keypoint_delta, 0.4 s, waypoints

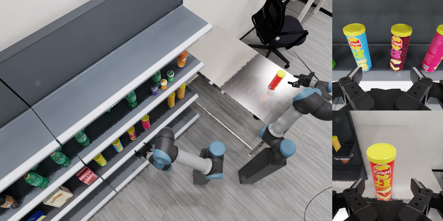R 1028 1626 1122, -62 50 61, 70 0 71, 82. L -224 1860 618, -60 50 63, 72 0 69, 85. Camera 2080, 0 89 46, 100 0 0

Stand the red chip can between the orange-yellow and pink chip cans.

R439520537498499497504499503 L500500500503500503496500497
